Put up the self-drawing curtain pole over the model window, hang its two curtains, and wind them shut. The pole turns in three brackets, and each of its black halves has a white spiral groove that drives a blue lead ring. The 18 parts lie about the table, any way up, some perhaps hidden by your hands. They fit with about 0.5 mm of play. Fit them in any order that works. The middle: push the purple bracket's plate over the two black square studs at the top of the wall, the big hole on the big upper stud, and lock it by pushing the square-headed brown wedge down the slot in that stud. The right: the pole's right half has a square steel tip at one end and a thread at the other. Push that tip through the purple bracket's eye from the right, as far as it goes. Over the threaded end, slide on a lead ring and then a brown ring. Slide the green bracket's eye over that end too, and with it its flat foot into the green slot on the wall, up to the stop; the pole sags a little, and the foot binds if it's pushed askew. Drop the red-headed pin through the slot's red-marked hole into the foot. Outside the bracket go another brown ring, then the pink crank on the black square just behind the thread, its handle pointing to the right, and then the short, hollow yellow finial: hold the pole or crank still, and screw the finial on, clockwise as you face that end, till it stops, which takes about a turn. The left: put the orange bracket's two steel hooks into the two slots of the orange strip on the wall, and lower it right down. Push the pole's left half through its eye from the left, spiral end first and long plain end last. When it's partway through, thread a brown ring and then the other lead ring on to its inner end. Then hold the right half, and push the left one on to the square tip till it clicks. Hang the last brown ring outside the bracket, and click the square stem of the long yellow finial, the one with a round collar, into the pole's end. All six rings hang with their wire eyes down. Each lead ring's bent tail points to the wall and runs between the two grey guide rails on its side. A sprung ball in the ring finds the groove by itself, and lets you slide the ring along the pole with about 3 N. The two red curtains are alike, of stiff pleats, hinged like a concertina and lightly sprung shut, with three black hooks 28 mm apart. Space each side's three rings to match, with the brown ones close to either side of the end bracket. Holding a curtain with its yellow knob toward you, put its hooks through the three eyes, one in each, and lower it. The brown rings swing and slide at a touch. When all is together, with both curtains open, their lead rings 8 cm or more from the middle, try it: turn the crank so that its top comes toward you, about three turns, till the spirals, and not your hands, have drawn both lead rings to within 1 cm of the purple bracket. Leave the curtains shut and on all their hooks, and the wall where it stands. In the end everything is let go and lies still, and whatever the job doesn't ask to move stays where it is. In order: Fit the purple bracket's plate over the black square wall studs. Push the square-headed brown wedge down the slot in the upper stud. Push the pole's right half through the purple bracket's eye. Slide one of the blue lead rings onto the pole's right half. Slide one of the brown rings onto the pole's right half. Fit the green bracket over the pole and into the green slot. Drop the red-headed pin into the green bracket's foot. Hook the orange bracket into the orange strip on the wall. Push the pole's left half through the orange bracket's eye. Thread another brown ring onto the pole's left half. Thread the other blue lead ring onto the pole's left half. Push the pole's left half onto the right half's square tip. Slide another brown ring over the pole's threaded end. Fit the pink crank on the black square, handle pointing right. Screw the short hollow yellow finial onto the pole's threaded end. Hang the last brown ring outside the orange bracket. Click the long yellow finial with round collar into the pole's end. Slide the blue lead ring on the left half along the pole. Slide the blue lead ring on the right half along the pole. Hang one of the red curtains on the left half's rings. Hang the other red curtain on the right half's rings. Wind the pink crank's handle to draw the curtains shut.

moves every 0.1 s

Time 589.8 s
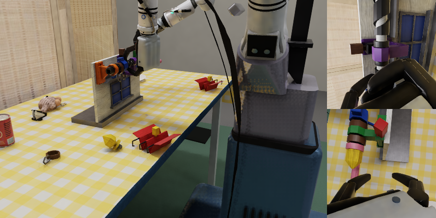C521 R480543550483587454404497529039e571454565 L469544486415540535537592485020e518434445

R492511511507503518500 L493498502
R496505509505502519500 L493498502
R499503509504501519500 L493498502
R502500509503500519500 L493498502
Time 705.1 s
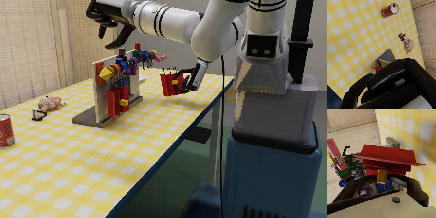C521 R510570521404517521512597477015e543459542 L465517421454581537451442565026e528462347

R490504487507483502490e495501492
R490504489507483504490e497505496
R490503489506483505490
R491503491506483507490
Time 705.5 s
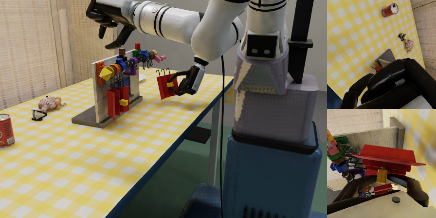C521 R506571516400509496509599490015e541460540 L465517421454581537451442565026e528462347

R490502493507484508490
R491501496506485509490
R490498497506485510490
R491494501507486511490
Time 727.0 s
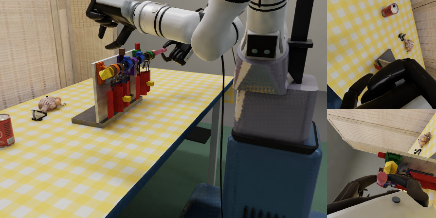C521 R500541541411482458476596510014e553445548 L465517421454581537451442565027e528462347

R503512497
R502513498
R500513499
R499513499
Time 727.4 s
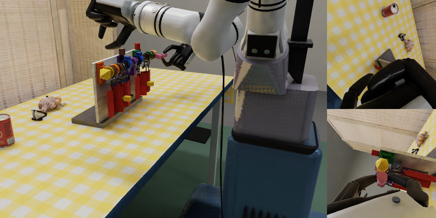C521 R500546540411481459475596509014e552450550 L465517421454581537451442565027e528462347

R497512500
R495512501
R494512501
R492511502
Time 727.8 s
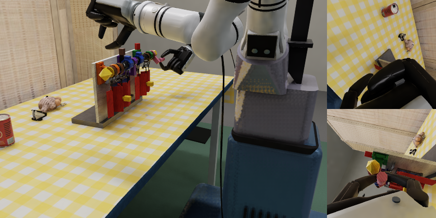C521 R497551541411481459475596509014e550455550 L465517421454581537451442565027e528462347

R491509503
R490507503
R490505503
R489503504
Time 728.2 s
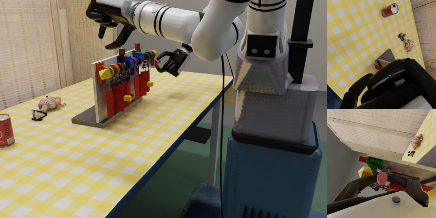C521 R492553543411481459475596509014e549457550 L465517421454581537451442565027e528462347

R488501504
R488499504
R489497504
R489495504
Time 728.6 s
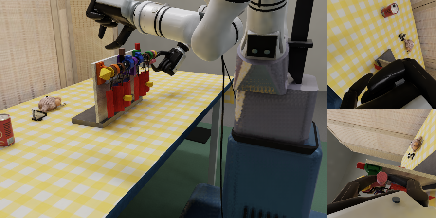C521 R488552545411481459476597509014e548458548 L465517421454581537451442565027e528462347

R490493504
R490491504
R490487504
R490484504
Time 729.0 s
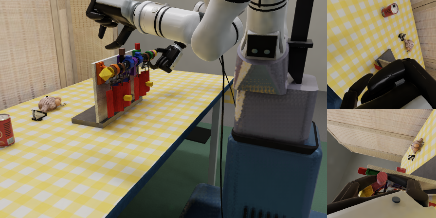C521 R485549546411482459477597509014e547456547 L465517421454581537451442565027e528462347

R493483502
R495483501
R498483500
R500483499
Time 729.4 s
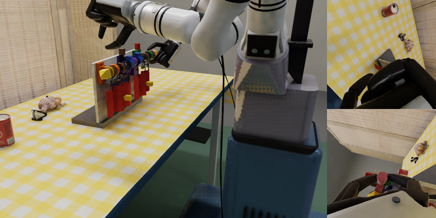C521 R483544547411482459476597510014e548451546 L465517421454581537451442565027e528462347

R503484498
R506485497
R508487496
R509488495
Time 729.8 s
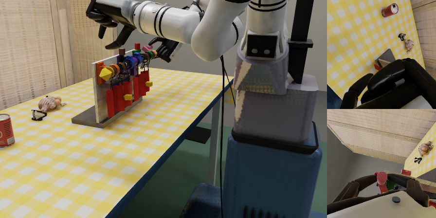C521 R485538546411481459476596510014e549446545 L465517421454581537451442565027e528462347

R511490494
R513492494
R514495493
R514497493
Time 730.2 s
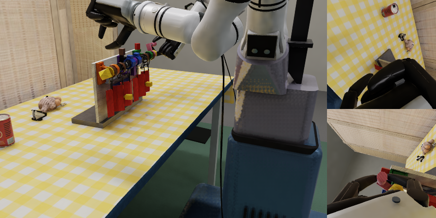C521 R489535544411481459475596510014e552442545 L465517421454581537451442565027e528462347

R514499493
R515501493
R515504493
R514505493
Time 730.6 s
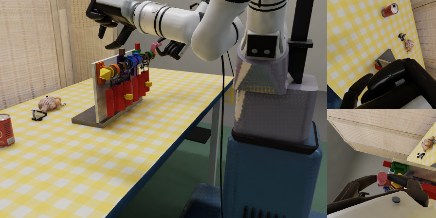C521 R495536542411481459475596510014e553441546 L465517421454581537451442565027e528462347

R513508493
R511509494
R505505496
R503504497
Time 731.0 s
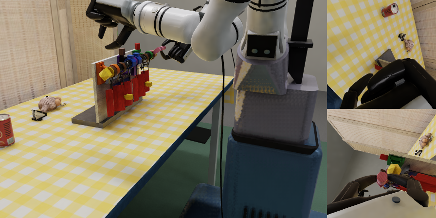C521 R498539541411482459476597510014e553443547 L465517421454581537451442565027e528462347

R503506497
R504507497
R502503498
R501503498
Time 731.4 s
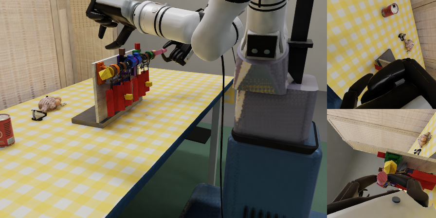C521 R500541541411482459476597510014e553445548 L465517421454581537451442565027e528462347

R501505498
R501506498
R501505498
R501502498
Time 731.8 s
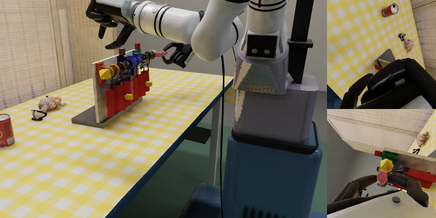C521 R500544540411482459476597510014e552447549 L465517421454581537451442565027e528462347

hold
hold
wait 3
R500500499500500500514
R500501499500500500508
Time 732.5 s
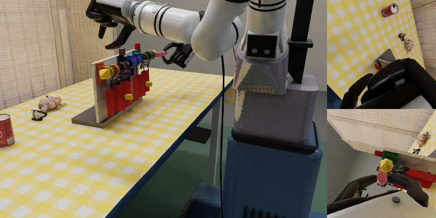C521 R500544540411481459476597509015e552447549 L465517421454581537451442565027e528462347

R501501500500500500518
R502501501500500500516
R501501503500501500509
R500500505
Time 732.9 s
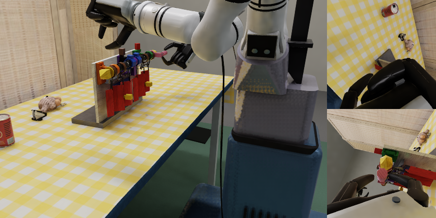C521 R501544539411481458475597509025e553448550 L465517421454581537451442565027e528462347

R505501507
R510502510
R518504514
R520503516
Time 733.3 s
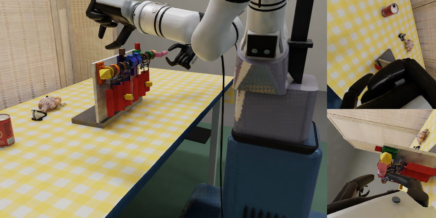C521 R506545541411481458475597508025e554449552 L465517421454581537451442565027e528462347

R518504516
R509501511
R507501510
R509501510
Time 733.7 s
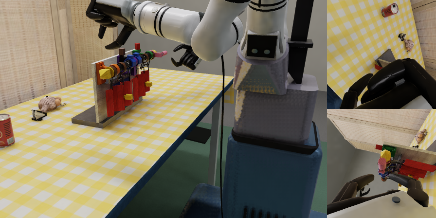C521 R511546543411481458475597508025e557451555 L465517421454581537451442565027e528462347

R510502511
R507500510
R505500510
R506501510
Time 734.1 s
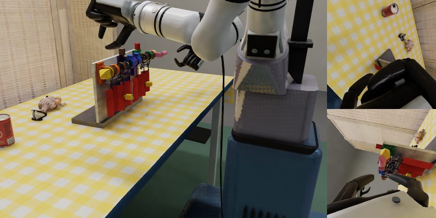C521 R514547545411481458475597508025e558452557 L465517421454581537451442565027e528462347

R506501509
R506501509
R503500508
R501500507
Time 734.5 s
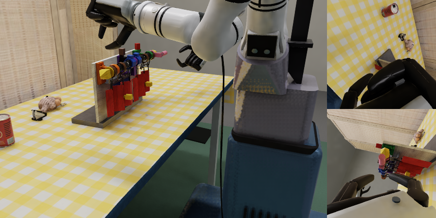C521 R516547546411481458476597508025e559453558 L465517421454581537451442565027e528462347

R499499506
R499499506
R499499506
R499500506
R499500506
R500500505
R500500504
R500500504
R500500504
R500500504
R500500504
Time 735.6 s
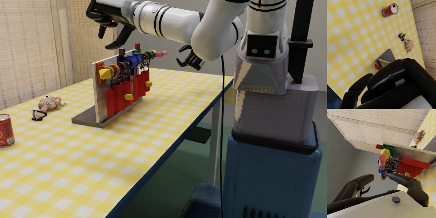C521 R516547547411481459475597509026e559453558 L465517421454581537451442565027e528462347

R500500503
R500500502
hold
hold
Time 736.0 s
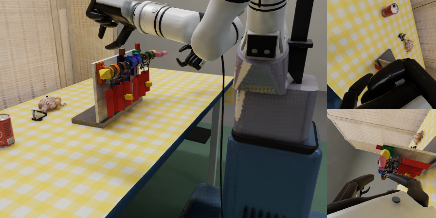C521 R516547547411481459475597509026e559453558 L465517421454581537451442565027e528462347

hold
hold
hold
hold
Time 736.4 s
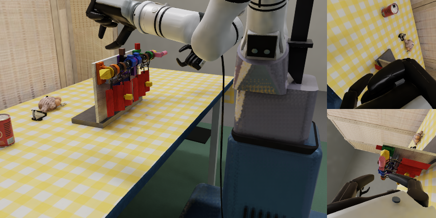C521 R516547547411481459476597509026e559452558 L465517421454581537451442565027e528462347

hold
hold
hold
hold
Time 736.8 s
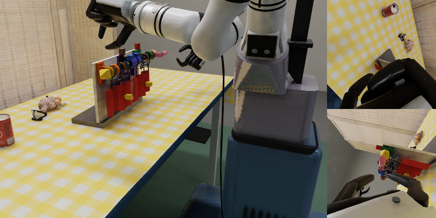C521 R516547547411481459476597509026e559452558 L465517421454581537451442565027e528462347

done
